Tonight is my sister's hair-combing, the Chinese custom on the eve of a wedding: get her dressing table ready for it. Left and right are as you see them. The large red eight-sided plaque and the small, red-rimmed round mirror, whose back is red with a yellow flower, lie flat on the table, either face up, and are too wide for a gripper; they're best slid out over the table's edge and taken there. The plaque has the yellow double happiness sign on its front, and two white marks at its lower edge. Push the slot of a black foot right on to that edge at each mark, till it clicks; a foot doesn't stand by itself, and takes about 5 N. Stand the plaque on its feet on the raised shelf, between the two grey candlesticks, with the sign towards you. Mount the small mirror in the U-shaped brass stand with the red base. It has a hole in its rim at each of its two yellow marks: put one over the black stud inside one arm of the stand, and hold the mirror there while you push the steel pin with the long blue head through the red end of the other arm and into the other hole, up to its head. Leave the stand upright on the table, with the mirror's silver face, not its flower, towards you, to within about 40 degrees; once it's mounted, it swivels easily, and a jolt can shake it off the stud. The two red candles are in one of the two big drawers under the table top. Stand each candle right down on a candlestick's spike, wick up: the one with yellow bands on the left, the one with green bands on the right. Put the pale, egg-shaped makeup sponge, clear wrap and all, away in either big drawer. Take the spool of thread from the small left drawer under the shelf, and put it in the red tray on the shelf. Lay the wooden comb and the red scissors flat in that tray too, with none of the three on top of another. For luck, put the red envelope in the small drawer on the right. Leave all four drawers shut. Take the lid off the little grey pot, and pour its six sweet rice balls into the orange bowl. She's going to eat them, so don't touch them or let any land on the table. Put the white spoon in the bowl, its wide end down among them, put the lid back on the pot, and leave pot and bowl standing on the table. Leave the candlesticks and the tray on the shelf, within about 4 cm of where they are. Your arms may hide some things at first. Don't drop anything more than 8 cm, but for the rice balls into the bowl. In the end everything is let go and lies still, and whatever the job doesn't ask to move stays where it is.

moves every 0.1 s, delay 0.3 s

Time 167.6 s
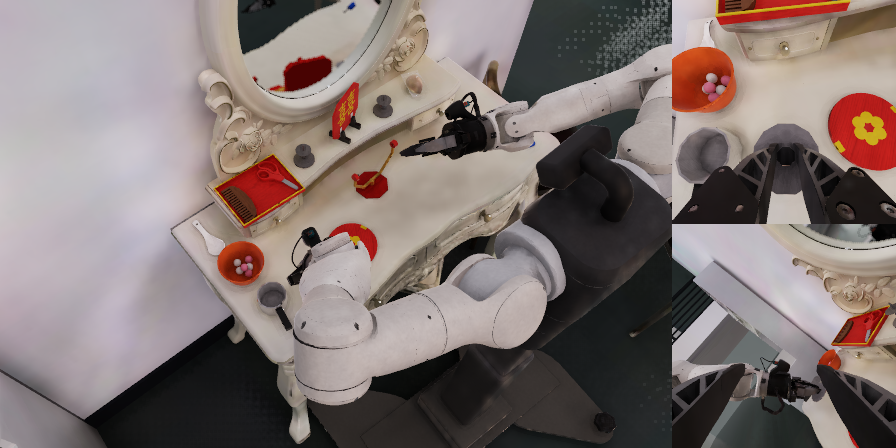C558 R540735441407491465472580553074e671708469 L486785398476587543587500549016e502676313

L488498490
L488499490
L492499494
L492499494
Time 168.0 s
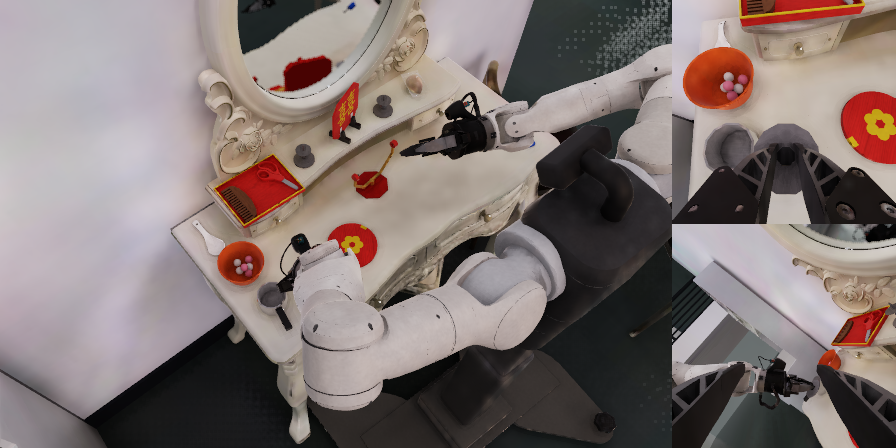C558 R540735441407491465472580553074e671708469 L481784393476587544587499549016e505672311

L491499492
L489499490
L490499492
L491499493
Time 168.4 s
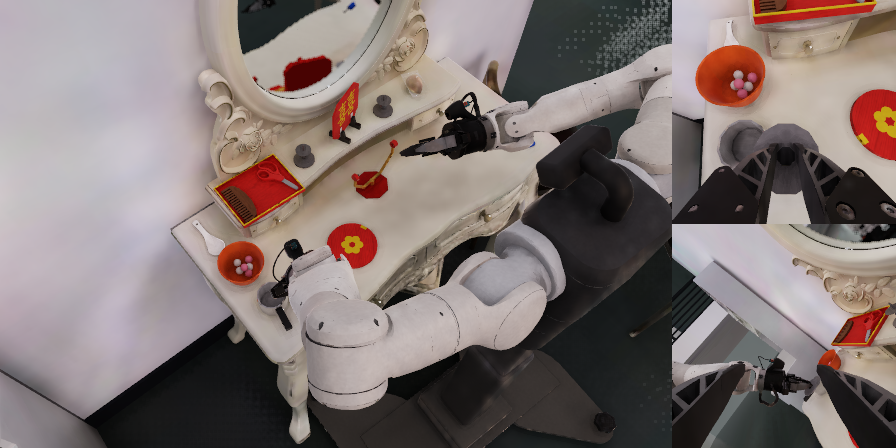C558 R540735441407491465472580553074e671708469 L478784390476587544587499549016e506670310

L492499494
L493499495
L494499495
L494499495
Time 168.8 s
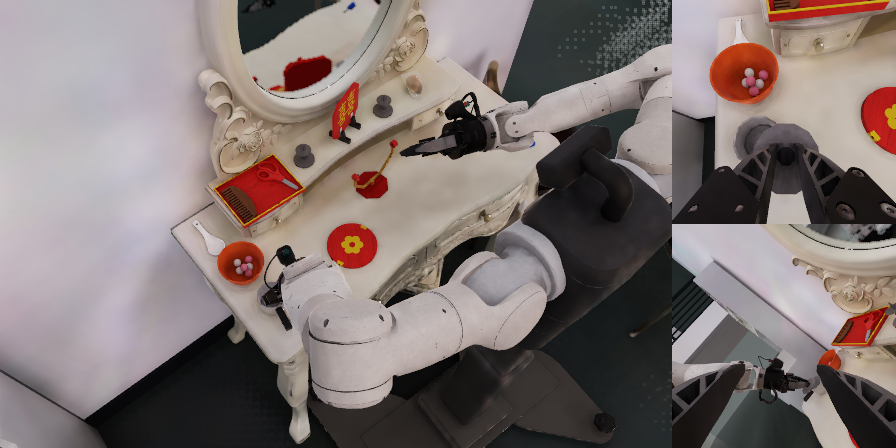C558 R540735441407491465472580553074e671708469 L474784386476587544587500549016e507668310

L494499496
L495499497
L495499497
L496499497
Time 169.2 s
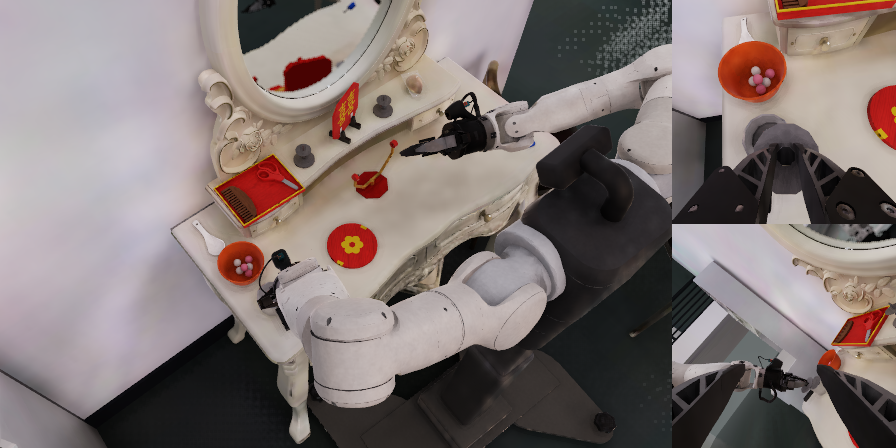C558 R540735441407491465472580553074e671708469 L472783384476587544587500549016e508667310

L496499497
L496500497
L495500497
L496499497
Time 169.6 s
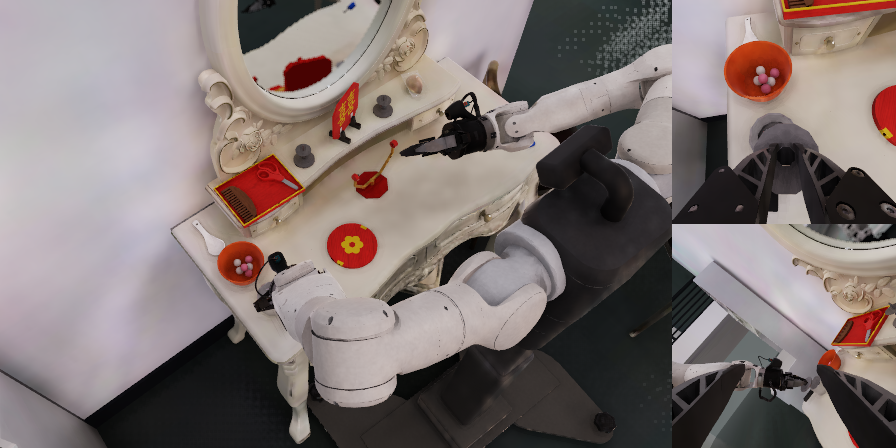C558 R540735441407491465472580553074e671708469 L471783383476587544587500549016e508667310

L496499497
L496499497
L496499497
L496499497
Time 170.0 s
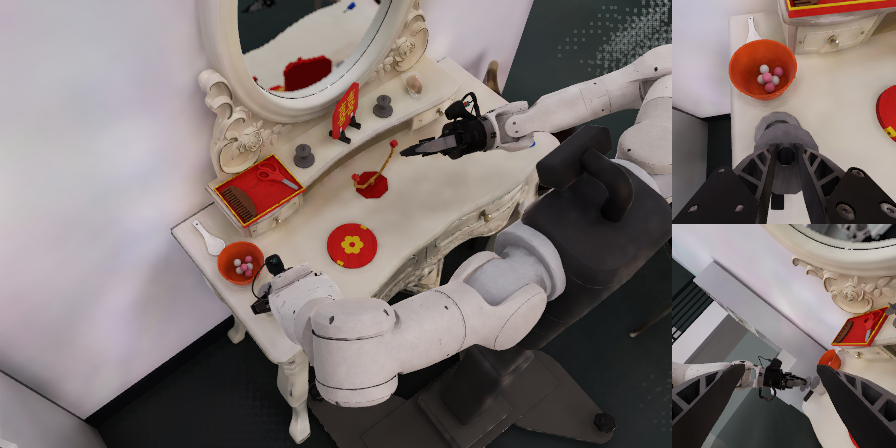C558 R540735441407491465472580553074e671708469 L469784381476587544587500549016e508666310

L496499497
L497499499
hold
hold
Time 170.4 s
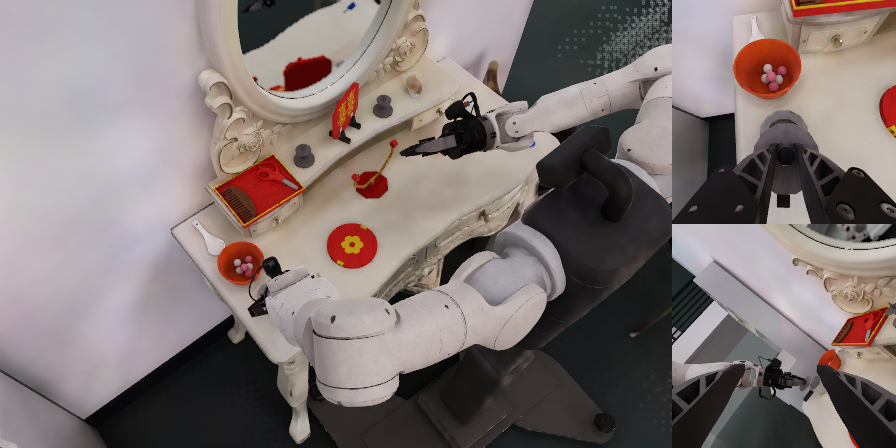C558 R540735441407491465472580553074e671708469 L468784380476587544587500549016e509666310

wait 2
L500501502
L499502503
L499504503
L498504502
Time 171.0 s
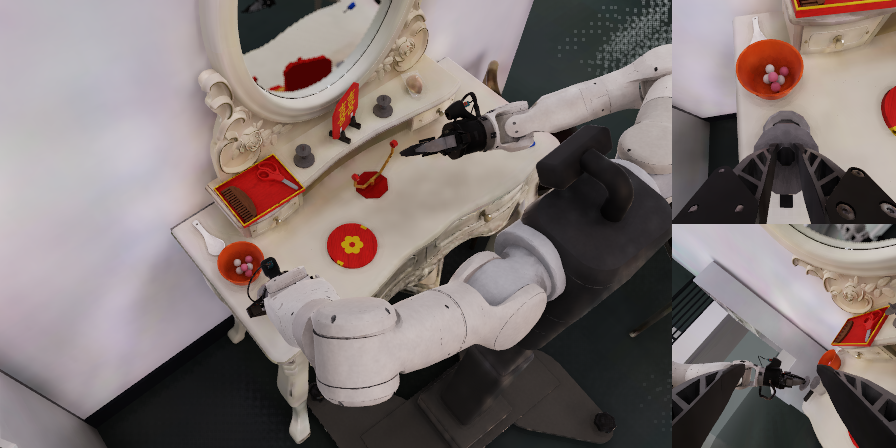C558 R540735441407491465472580553074e671708469 L467783380475587544587500549016e509666310

L498504502
L498503503
L499503503
L499503503
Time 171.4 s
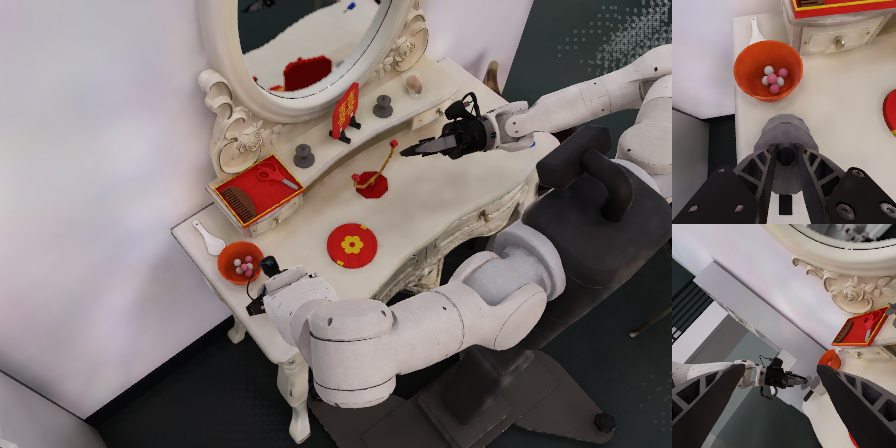C558 R540735441407491465472580553074e671708469 L467784381475586544587500549016e508668310

L498504502
L498504503
L498504503
L499503503
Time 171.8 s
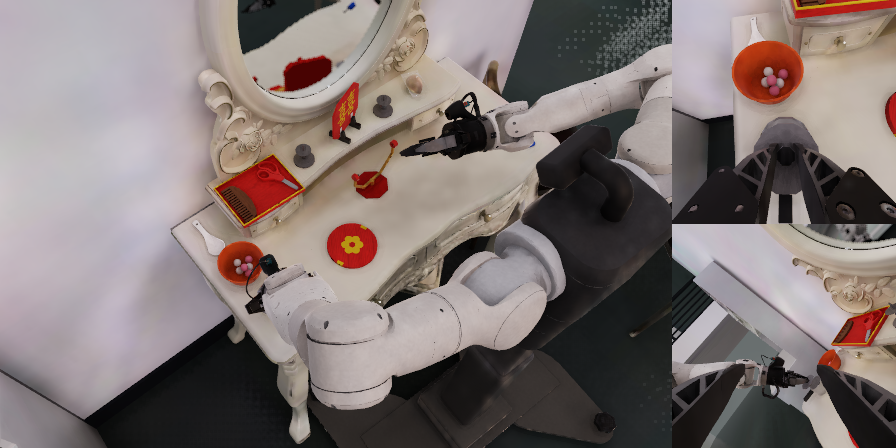C558 R540735441407491465472580553074e671708469 L466785383475586544587500549016e507669310

L498503502
L498504502
L498504502
L499504503
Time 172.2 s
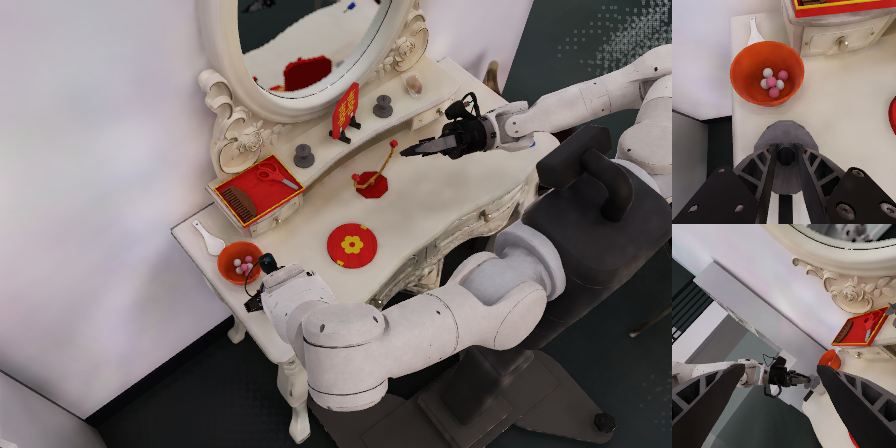C558 R540735441407491465472580553074e671708469 L465786384475586544587500549016e505671310

L499503503
L499504502
L498504502
L499504502
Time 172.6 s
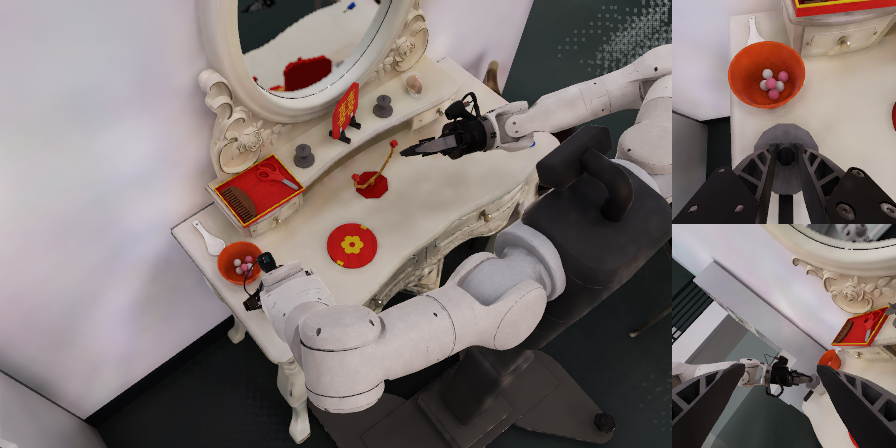C558 R540735441407491465472580553074e671708469 L465788385475586544587500549016e504673310

L499504501
L500505500
L500505500
L500505500
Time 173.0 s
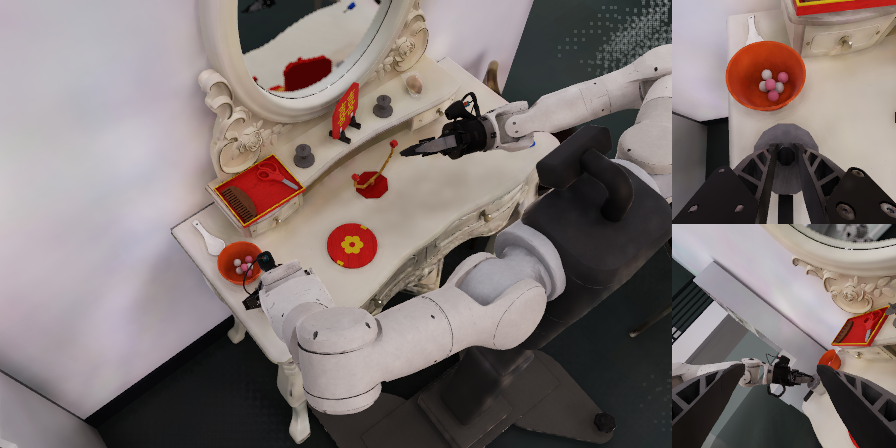C558 R540735441407491465472580553074e671708469 L464789386475586544587500549016e504675310

L500505500
L500504499
L500503499
L500503500
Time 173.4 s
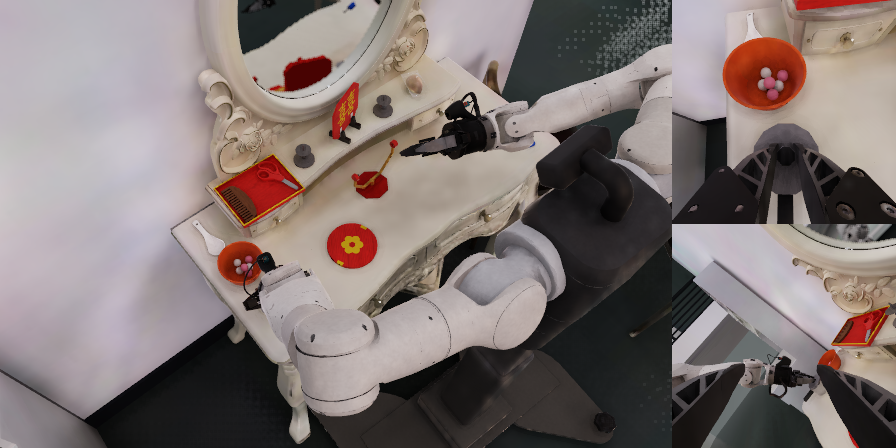C558 R540735441407491465472580553074e671708469 L464791386475586544587500549016e503677310

L500503500
L500503499
L500504499
L501505499
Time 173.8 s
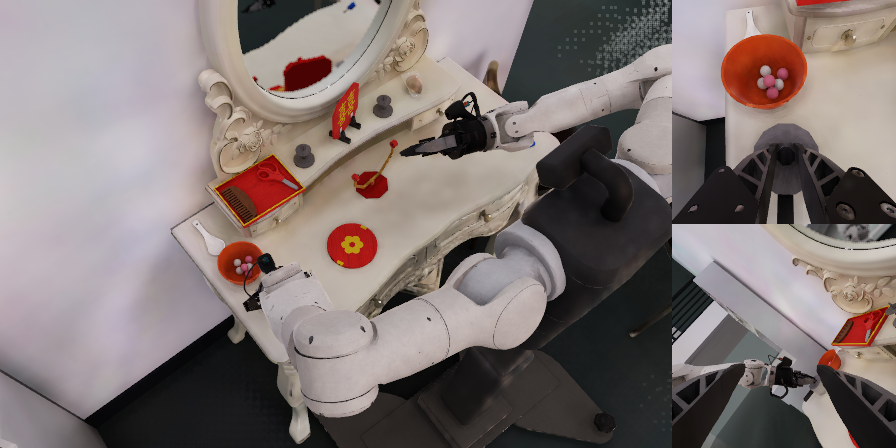C558 R540735441407491465472580553074e671708469 L464792387475586544587500549016e503678310

L500500500
L500500500500500500490
hold
hold
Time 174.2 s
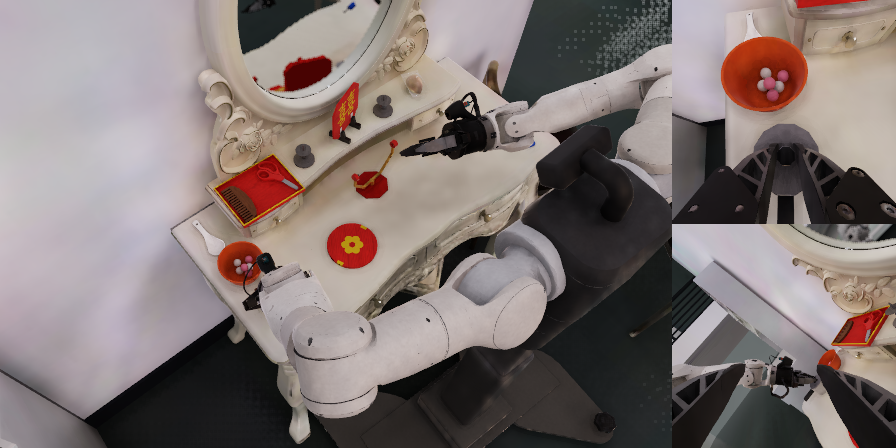C558 R540735441407491465472580553074e671708469 L463792387475586544587500549016e502679310

hold
hold
L501501500500500500521
L501501500500500500521
L501500500500500500517
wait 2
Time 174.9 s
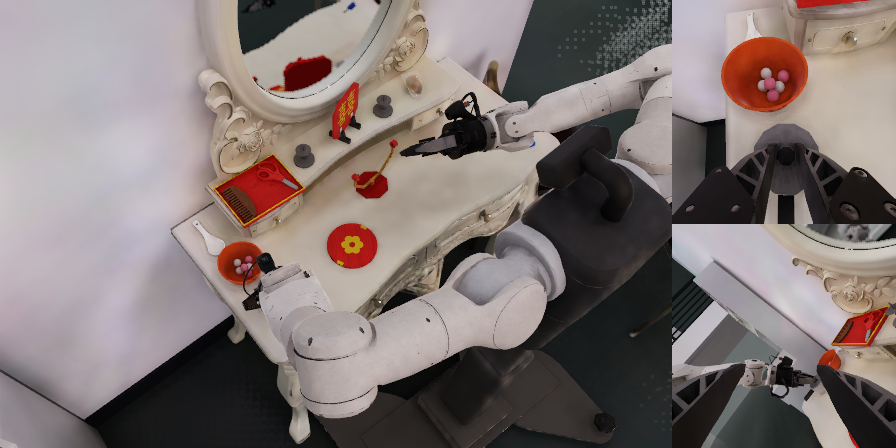C558 R540735441407491465472580553074e671708469 L463792387475586544587500549018e502679310

hold
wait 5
L505481490500500500490
L511462480500500500490
L507471487500500500493
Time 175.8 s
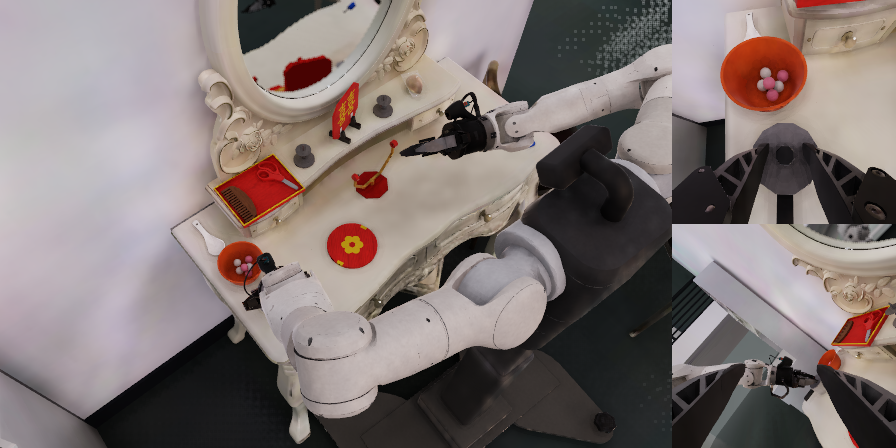C558 R540735441407491465472580553074e671708469 L463792387475586544587500549035e503677310

L504492496
L502501500
hold
hold
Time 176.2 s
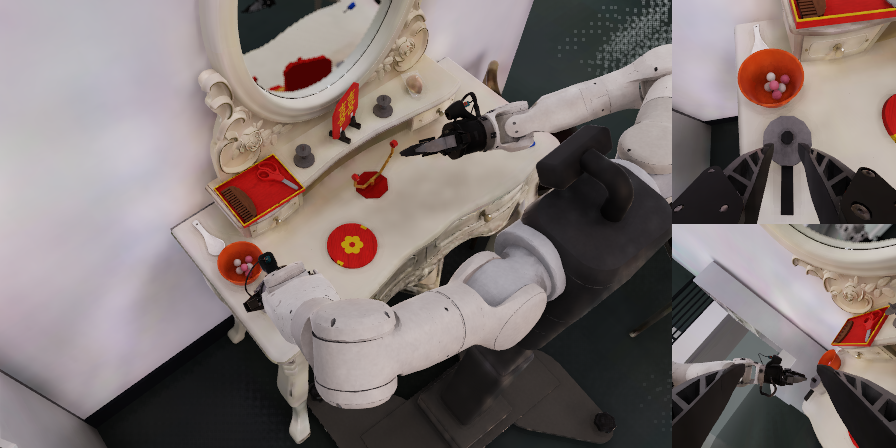C558 R540735441407491465472580553074e671708469 L466782382474586544587501549026e508667310

L497499500501500500500e500502498
L488496500503499501500e501507492
L473493499505496503500e501515484
L462492498506494503500e501525479
L455492497507493503500e500533477
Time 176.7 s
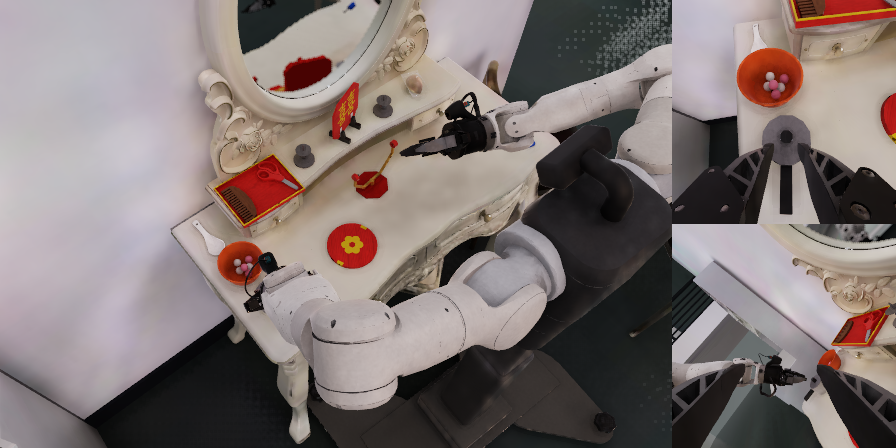C558 R540735441407491465472580553074e671708469 L465782382475586545587500549026e508668308

L451494498509493503500e499540478
L451498501509493502500e497547483
L454503505508493500500e494552492
L458507514508494499500e492553502
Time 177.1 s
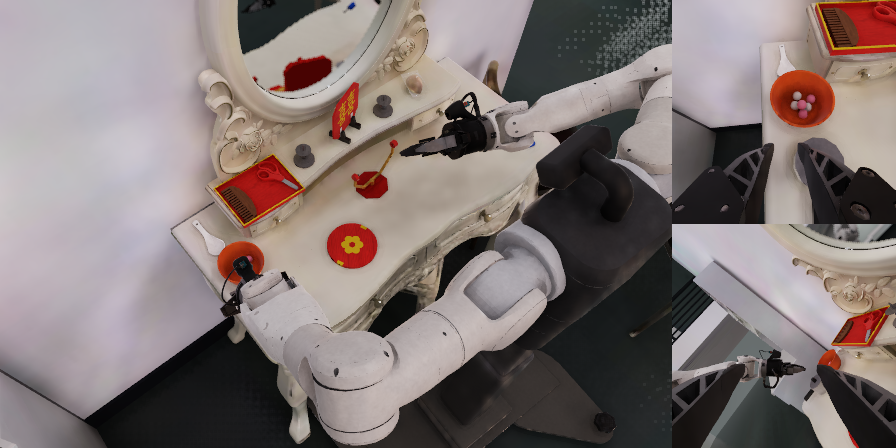C558 R540735441407491465472580553074e671708469 L450779381468580550583498556026e508679301

L464510523507496498500e489552512
L471511532506499497500e487548522
L476507540505501498500e486540530
L481505544504501498500e486532536
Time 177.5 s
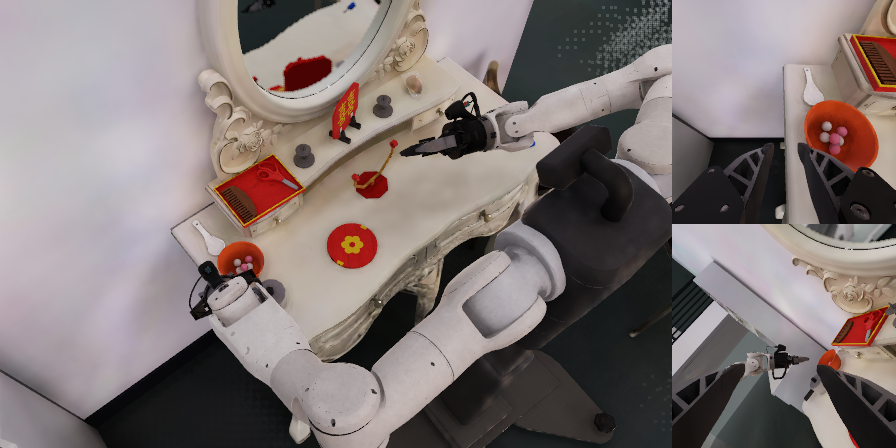C558 R540735441407491465472580553074e671708469 L434782386464575556578491562026e506699299

L486500547502502498500e486524539
L490496545501503499500e488516538
L492493539501503500500e490509533
L494494528500502500500e493505526
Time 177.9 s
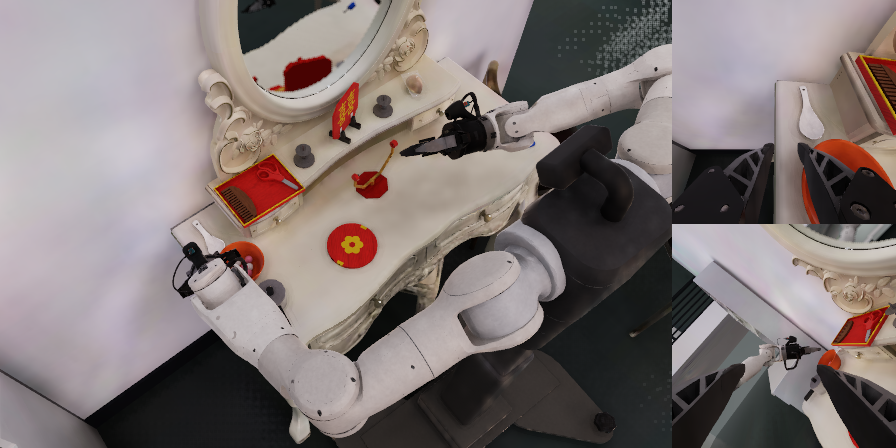C558 R540735441407491465472580553074e671708469 L425785402468572561579485559026e500715310

L496496516e496502516
L498499506e498501507
hold
hold
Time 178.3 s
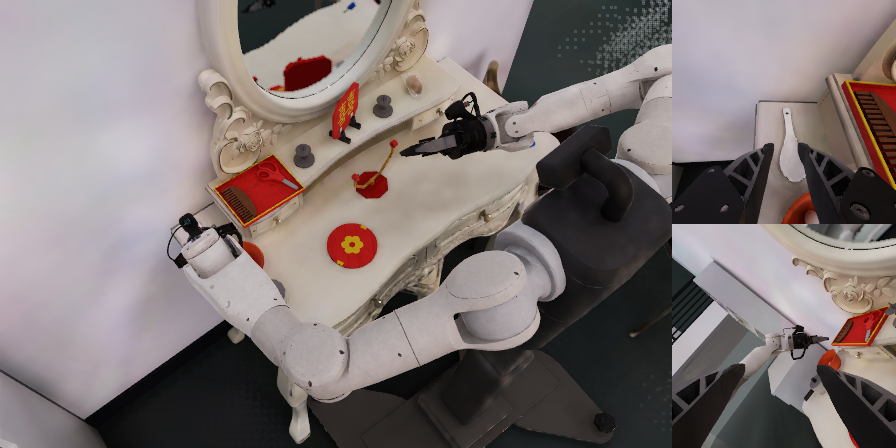C558 R540735441407491465472580553074e671708469 L423783417471572563581484556026e497719322

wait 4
L501506502499499497500e499500506
L503519508499496491500e496501518
L503528514499492486500e494499532
L498526515498489486500e494496539
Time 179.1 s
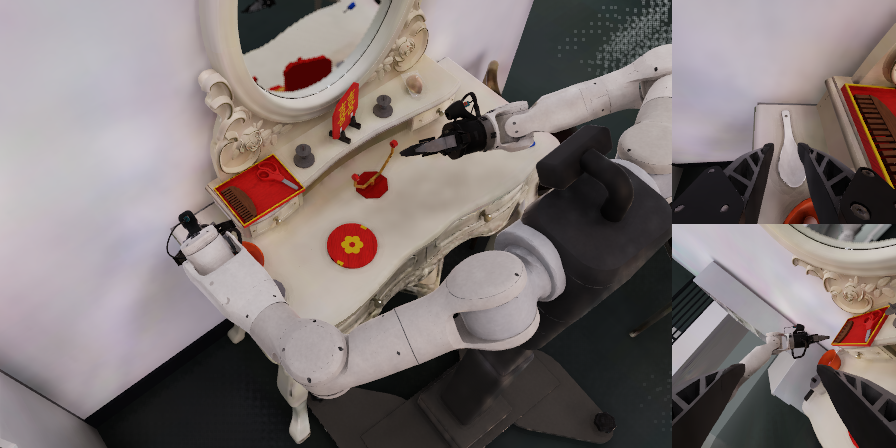C558 R540735441407491465472580553074e671708469 L423783418471573562581483557026e496719325

L491514512497489490500e495493537
L489505507498493495500e497493526
L492500501499497499500e499496511
L497500498
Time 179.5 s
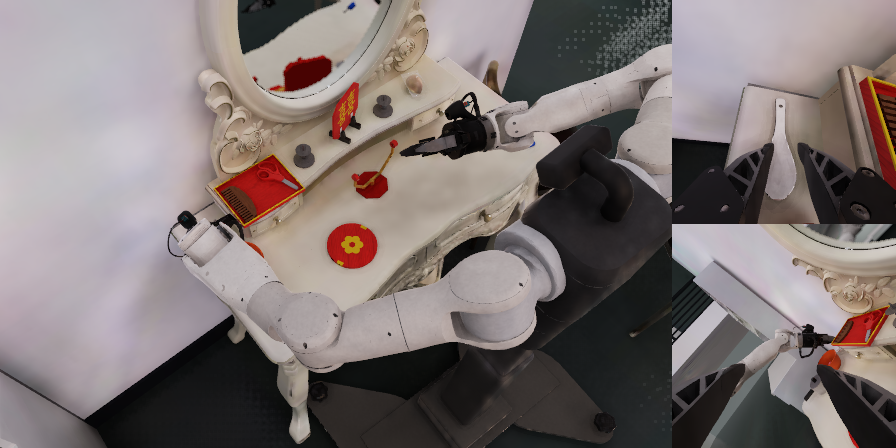C558 R540735441407491465472580553074e671708469 L424793424478578558569470565026e494719336

L500500500
hold
hold
hold
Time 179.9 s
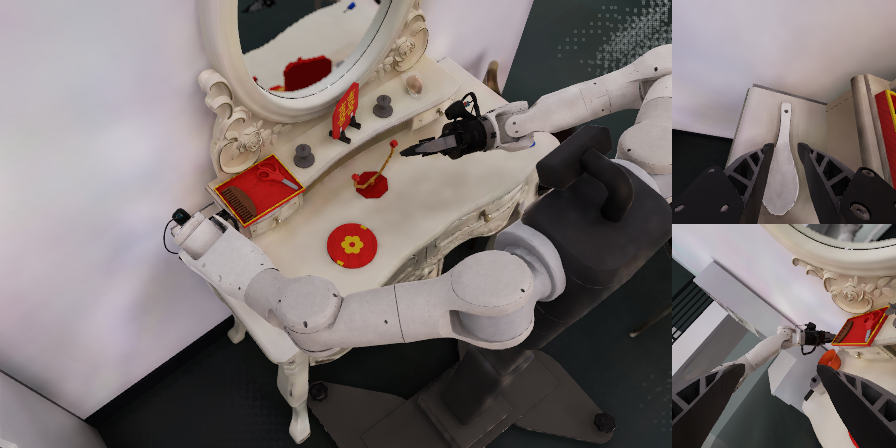C558 R540735441407491465472580553074e671708469 L422793425478580556566470569026e493717342

L499503502
L498505505
L498507505
L497508503
L497507502
L498507502
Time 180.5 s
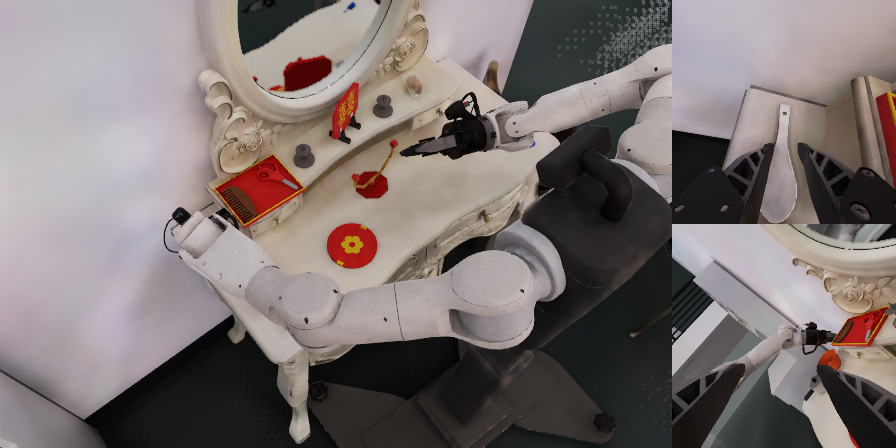C558 R540735441407491465472580553074e671708469 L421794427478579557566469569026e494718344

L498506502
L499506502
L499505502
L499504501
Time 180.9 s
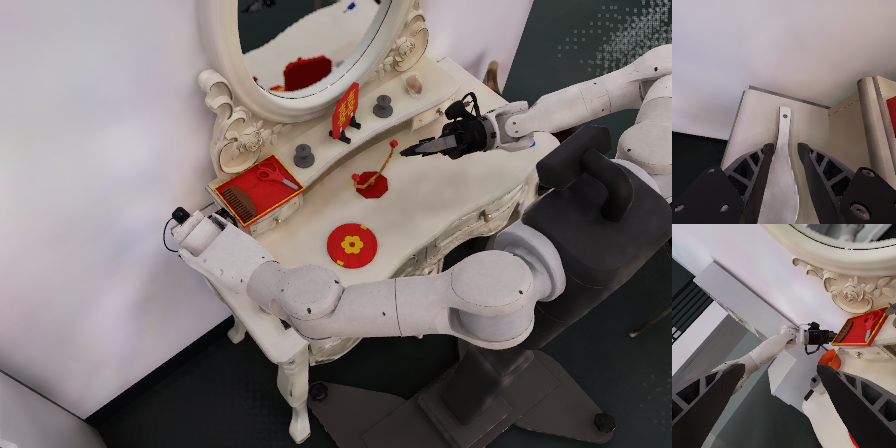C558 R540735441407491465472580553074e671708469 L420796428478579557566469569026e494719348

L499504501
L499504501
L500505502
L499506502
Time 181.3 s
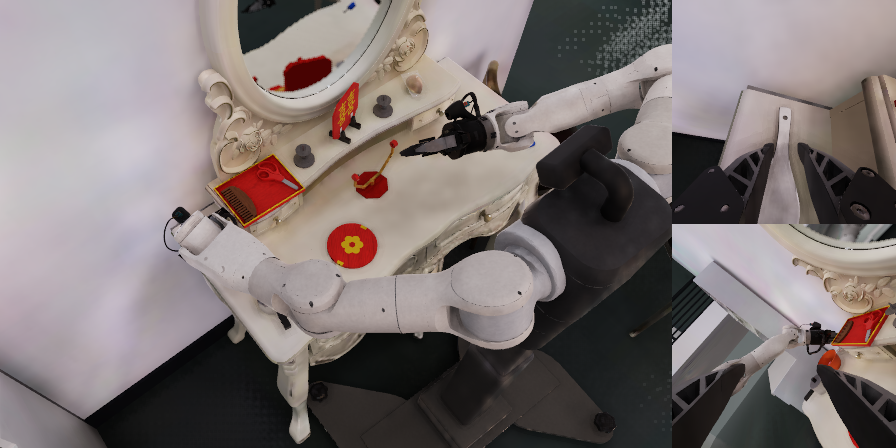C558 R540735441407491465472580553074e671708469 L420798429478579557566469569026e495720351

L499506502
L499505501
L498505501
L499505501
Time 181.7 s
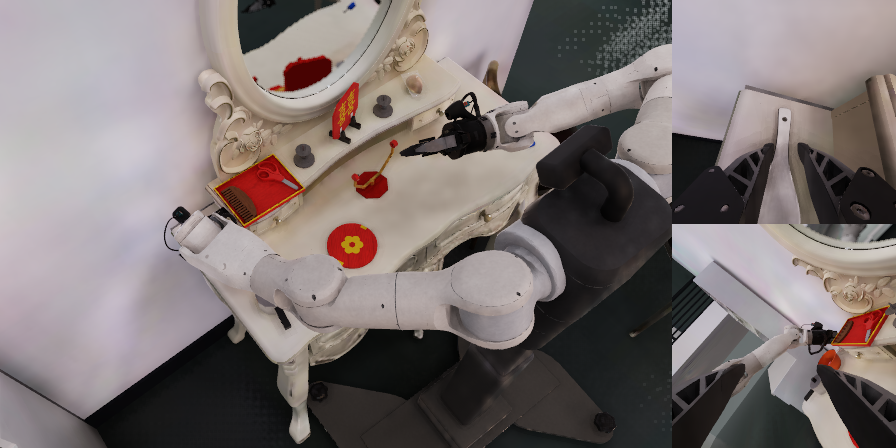C558 R540735441407491465472580553074e671708469 L420799430478579557566469569026e496721354

L499503500500500500475
L499501498500500500475
L501501499500500500485
L501501500499500500486
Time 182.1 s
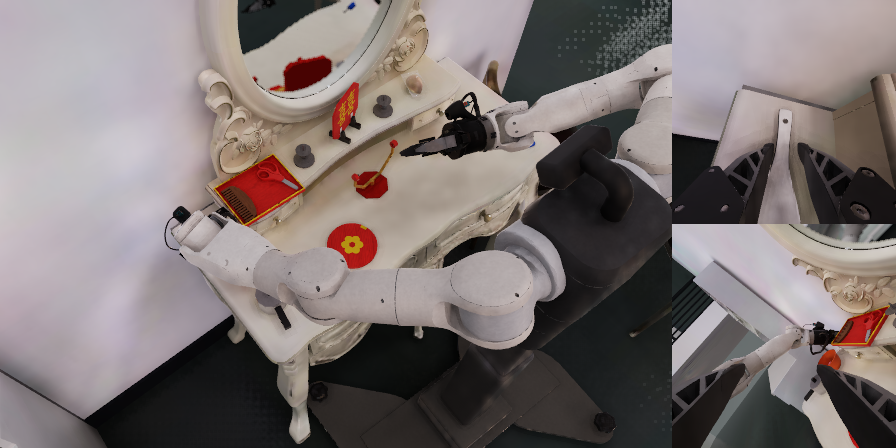C558 R540735441407491465472580553074e671708469 L419801431478579557566469569021e496722357

L500501500500500500486
hold
hold
hold
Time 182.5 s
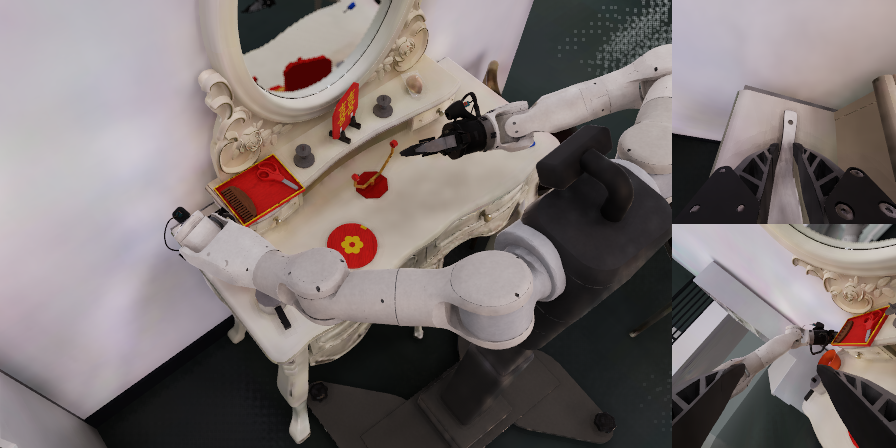C558 R540735441407491465472580553074e671708469 L419801431478579557566469569015e496722357

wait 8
L500490499
L500479499
L500470504
L502467509
L501468507
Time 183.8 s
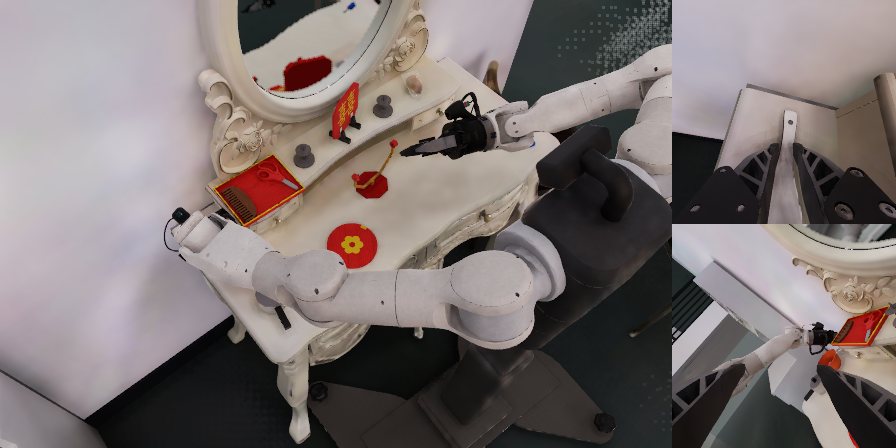C558 R540735441407491465472580553074e671708469 L419800429477580556565470570015e496721355

L499468506
L500479505
L500490505
L501496503
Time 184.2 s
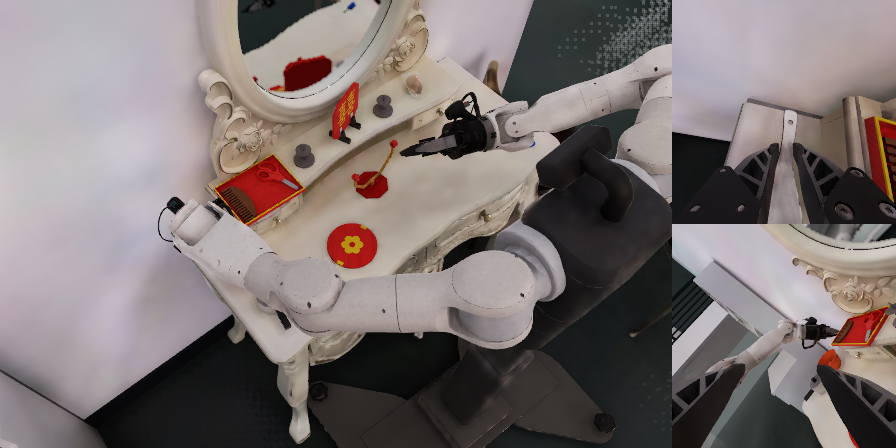C558 R540735441407491465472580553074e671708469 L419789430478580556565470569015e494716349

L500496503
L500496503
L500497503
L500497503
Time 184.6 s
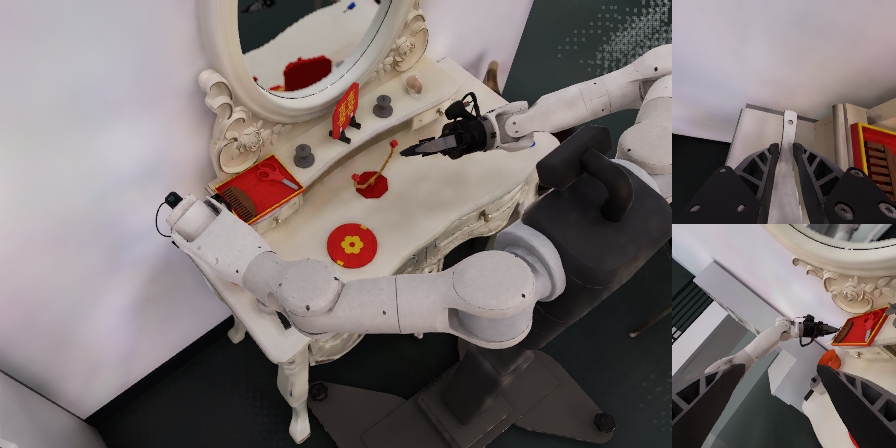C558 R540735441407491465472580553074e671708469 L419786430478580556566470569015e493715348

L500496503
L500496503
L500497503
L500497503
L500496503
L500496503
L500497503
L500497504
L500496503
L500496504
L500496503
L500496503
L500496503
L500496503
L500496503
L500496503
L500496503
L500496503
L499497502
L499497502
L499497502
L500497503
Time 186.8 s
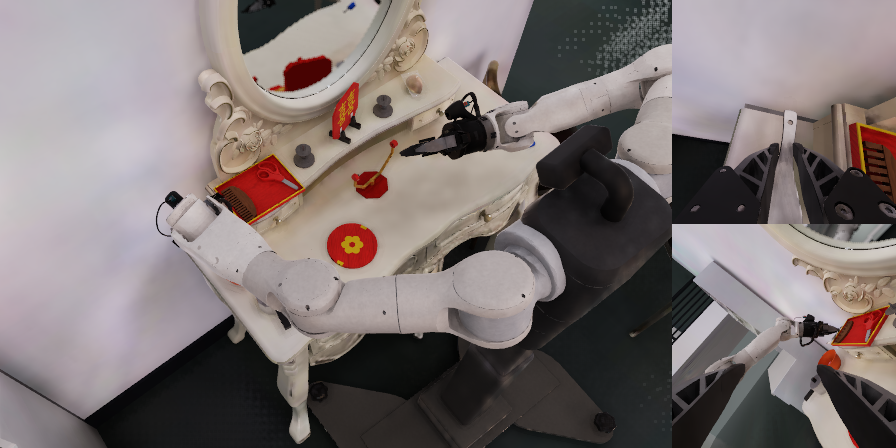C558 R540735441407491465472580553074e671708469 L419786431478580556566470569015e493715348

L500497503
L500493503501502501490e499497499
L501484504501506504490e498492492
L505474504502513508490e496486483
L513468502504519511490e496482473
L526470498503524511490e497479466
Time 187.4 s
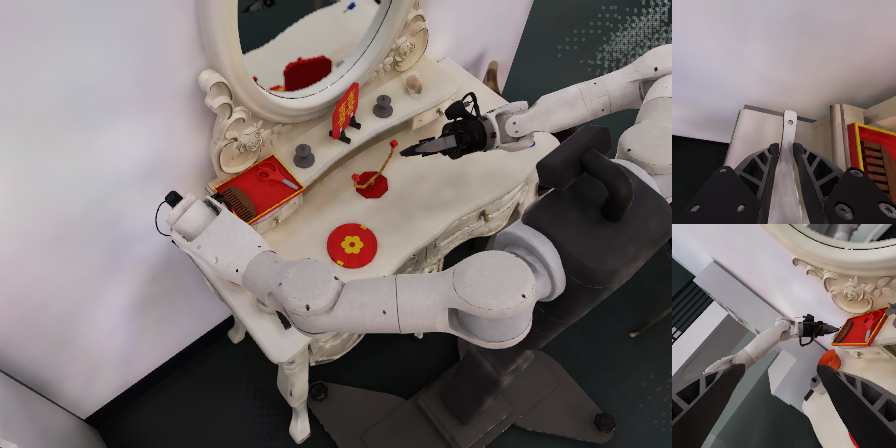C558 R540735441407491465472580553074e671708469 L419784431478579557567470568015e493714347

L541477492502527508490e500479463
L554486486501530505490e503481462
L562495477500530502490e506485461
L567500474500527500490e508488463
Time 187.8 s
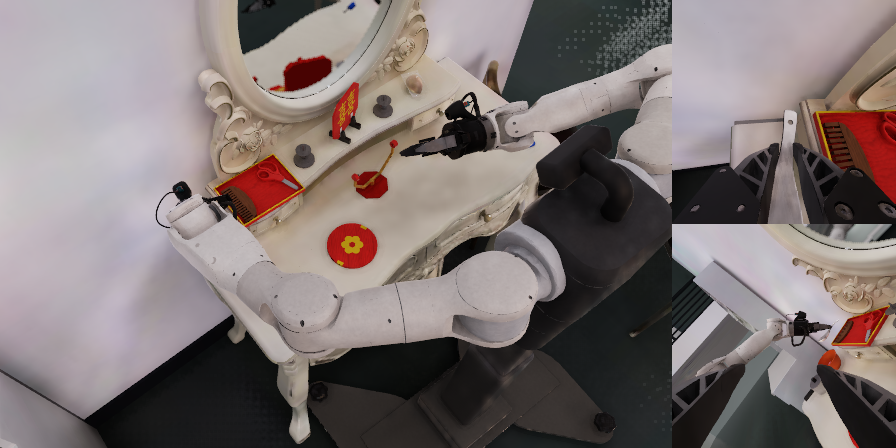C558 R540735441407491465472580553074e671708469 L426774429485575565587479544015e492707336

L564503475500524498490e509491468
L554503479500519497490e507495477
L534500488500512498490e505498486
L514498496500505499490e502499495
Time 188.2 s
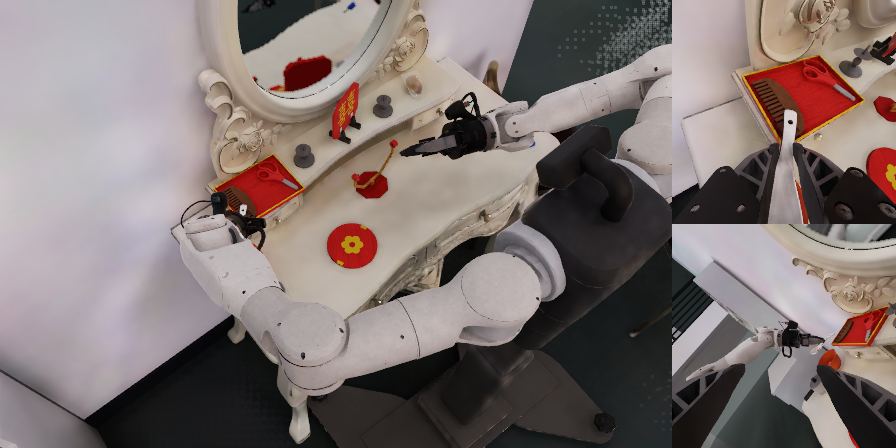C558 R540735441407491465472580553074e671708469 L450773419509575566598482507015e494701321

L503497502
L500498502
L500498502
L500498502
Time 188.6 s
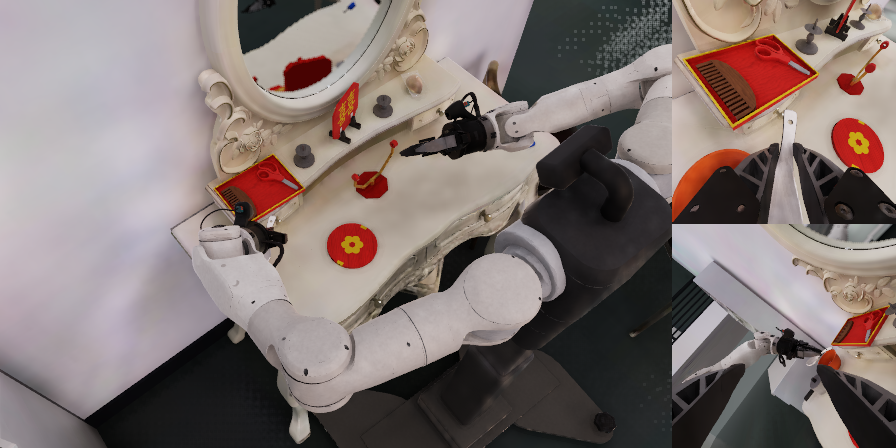C558 R540735441407491465472580553074e671708469 L462774414521575563598479493015e496700316

L500498502
L500498502
hold
hold
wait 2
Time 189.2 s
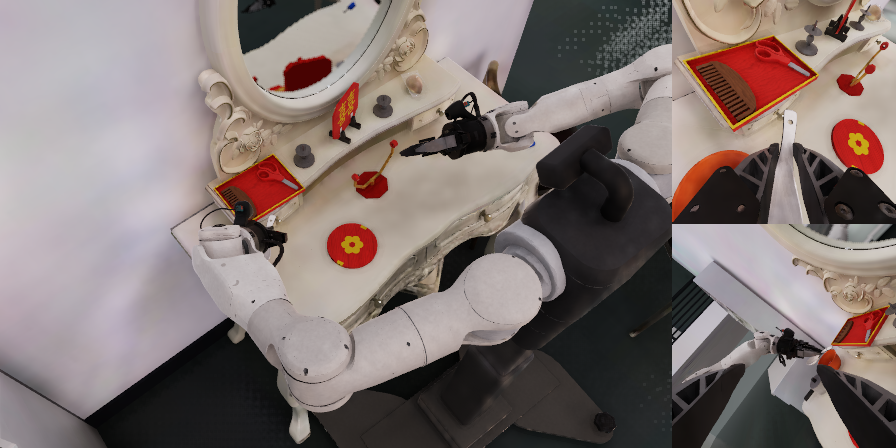C558 R540735441407491465472580553074e671708469 L462774415521575563598479493015e496700316

L511507498500505500490e500500500
L540525490497520501490e499501503
L573546473492536500490e497502508
L590553455489545496490e496502510
L581546443489543494490e497503509
L553529455492529496490e498502506
L522512479496512498490e499500502
